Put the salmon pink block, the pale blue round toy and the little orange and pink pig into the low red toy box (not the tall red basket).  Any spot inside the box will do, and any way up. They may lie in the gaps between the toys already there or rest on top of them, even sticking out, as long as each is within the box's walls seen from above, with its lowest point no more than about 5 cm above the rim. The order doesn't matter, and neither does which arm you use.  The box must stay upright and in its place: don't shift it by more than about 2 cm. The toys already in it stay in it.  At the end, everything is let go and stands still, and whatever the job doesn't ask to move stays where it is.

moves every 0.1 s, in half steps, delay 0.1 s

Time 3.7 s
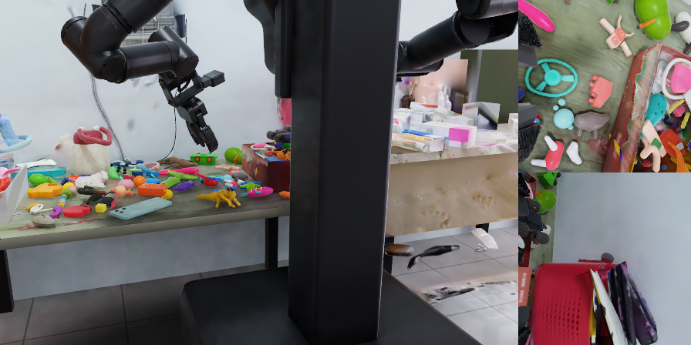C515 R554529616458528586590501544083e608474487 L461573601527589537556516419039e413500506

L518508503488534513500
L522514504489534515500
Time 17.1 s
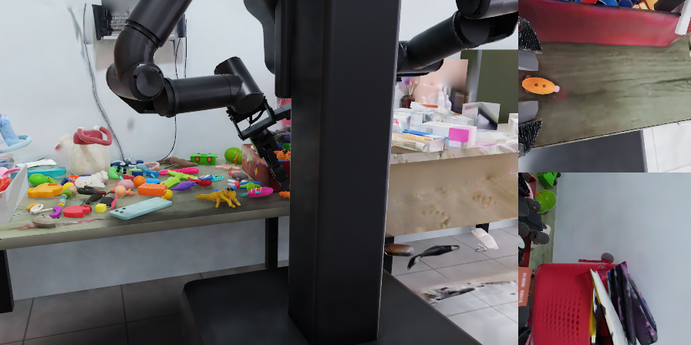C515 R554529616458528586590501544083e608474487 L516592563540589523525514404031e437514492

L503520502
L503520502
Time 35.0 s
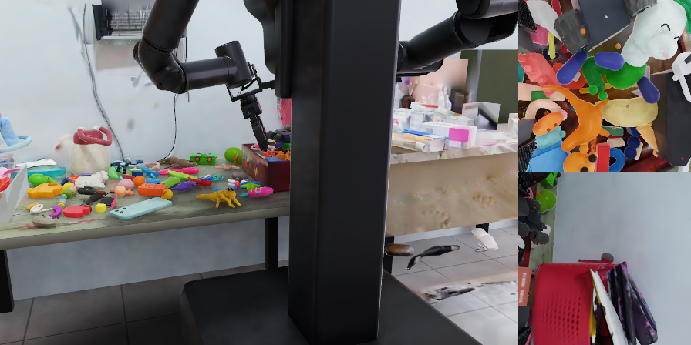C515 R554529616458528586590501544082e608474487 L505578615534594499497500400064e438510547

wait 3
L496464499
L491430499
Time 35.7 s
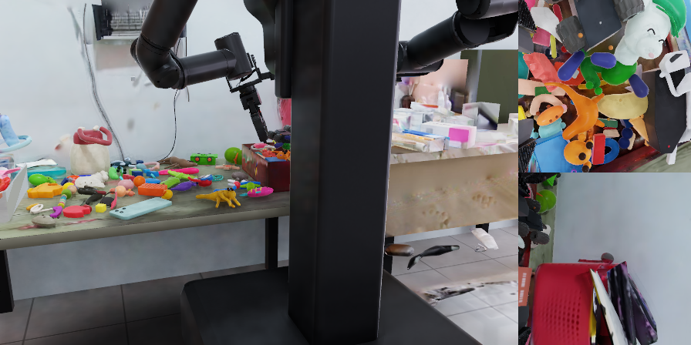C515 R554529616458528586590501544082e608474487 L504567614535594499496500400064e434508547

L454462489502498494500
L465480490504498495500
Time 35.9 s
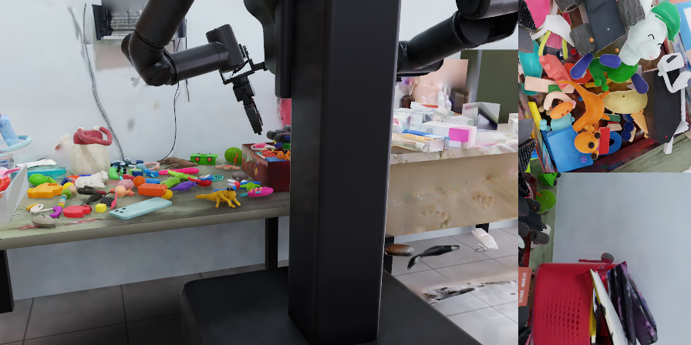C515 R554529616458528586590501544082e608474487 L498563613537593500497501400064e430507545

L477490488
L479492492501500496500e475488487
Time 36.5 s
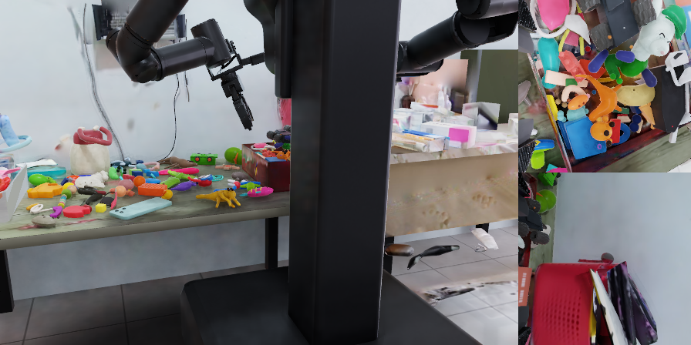C515 R554529616458528586590501544082e608474487 L493560611540592501498502400064e424504541

L486494495501500496500
L491498496
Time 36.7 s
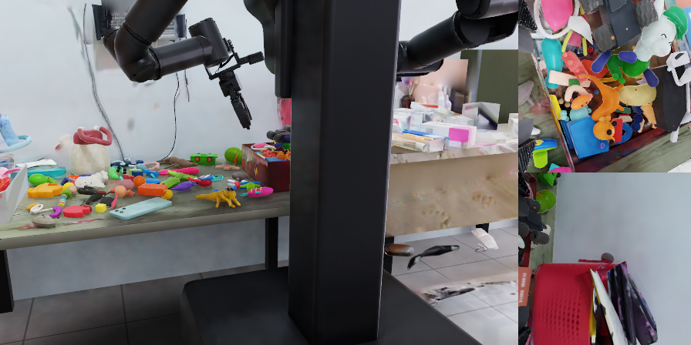C515 R554529616458528586590501544082e608474487 L491559610541591501498502400064e422504539

L494500498
hold
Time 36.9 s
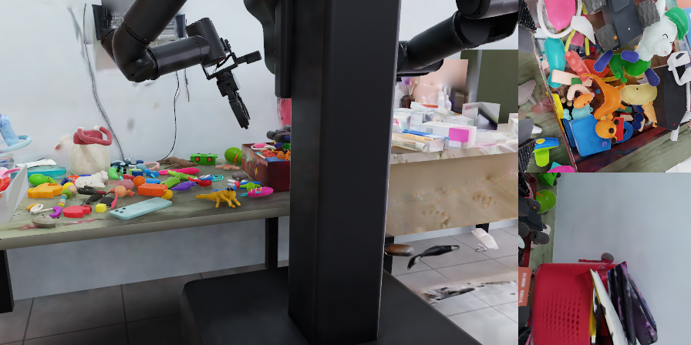C515 R554529616458528586590501544082e608474487 L491559610541591501498502400064e422504539

hold
hold
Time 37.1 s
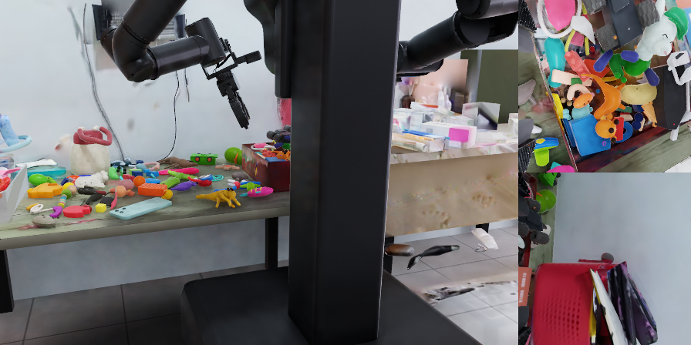C515 R554529616458528586590501544082e608474487 L491559610541591501498502400064e422504539

hold
hold
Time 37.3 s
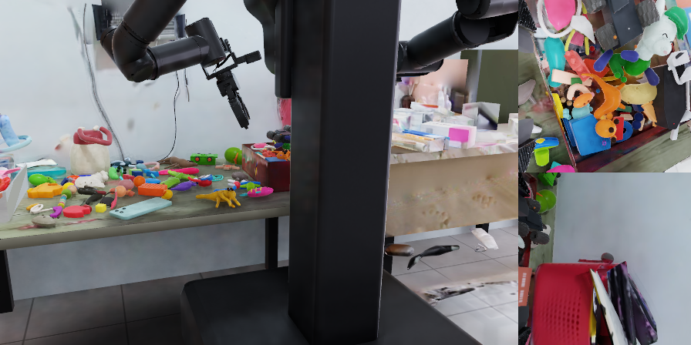C515 R554529616458528586590501544082e608474487 L491559610541591501498502400064e422504539

hold
hold
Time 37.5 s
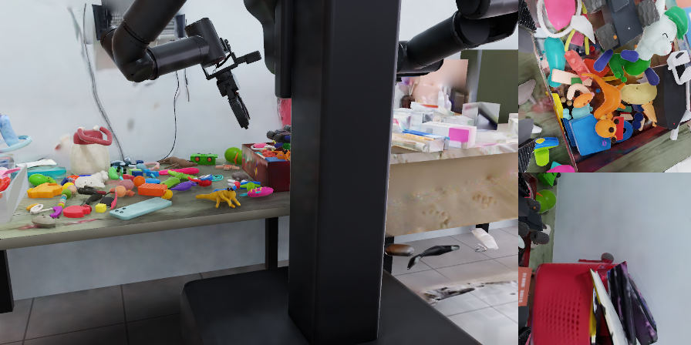C515 R554529616458528586590501544082e608474487 L491559610541591501498502400064e422504539

hold
hold
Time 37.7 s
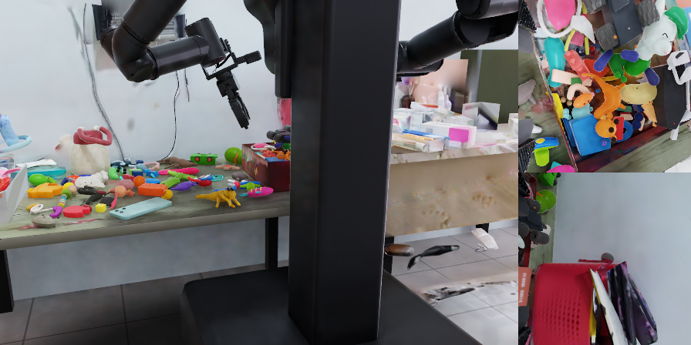C515 R554529616458528586590501544082e608474487 L491559610541591501498502400064e422504539

hold
hold
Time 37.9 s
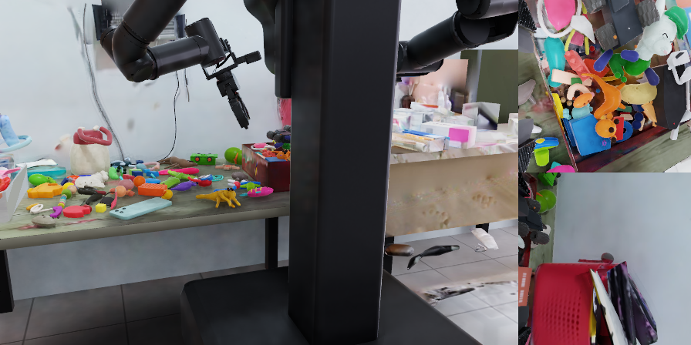C515 R554529616458528586590501544082e608474487 L491559610541591501498502400064e422504539

hold
hold
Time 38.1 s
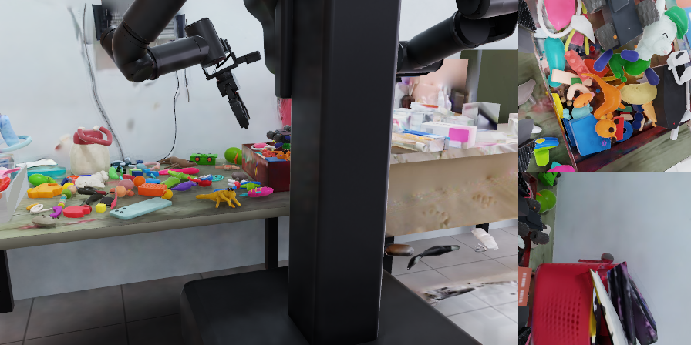C515 R554529616458528586590501544082e608474487 L491559610541591501498502400064e422504539

done
